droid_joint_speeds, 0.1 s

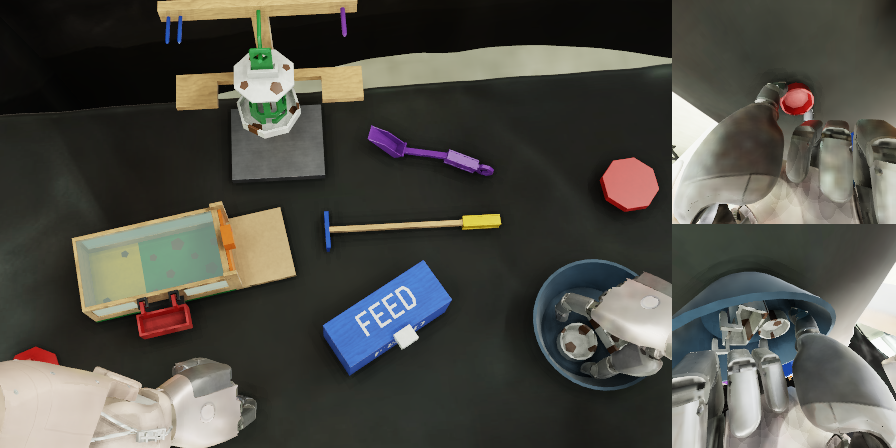R joints 123 -71 -85 99 -95 -28 11, 320 -329 22, -5 25 -97, -97 -23 -1, 58, tips -53 -64 202, -50 -134 201, -22 -78 97, -3 -80 91, 16 -86 80. L joints 115 -26 -79 114 -137 -25 -24, 293 154 17, 26 8 -96, 27 -96 -1, 45, tips -48 71 198, -47 128 198, -25 79 98, -3 80 93, 15 86 83. Camera 169 10 1055, 32 -4 -95, -12 -99 0

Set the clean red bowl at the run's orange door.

[0.00, 0.00, 0.00, 0.00, 0.00, 0.00, 0.00, 0.36, 0.000, 0.000, 0.000, 0.000, 0.000, 0.000, 0.000, 0.000, 0.000, 0.000, 0.000, 0.000, 0.000, 0.000, 0.000, 0.29, -0.05, -0.06, 0.21, 0.06, 0.00, 0.09, 0.71, 0.000, 0.000, 0.000, 0.000, 0.000, 0.000, 0.000, 0.000, 0.000, 0.000, 0.000, 0.000, 0.000, 0.000, 0.000]
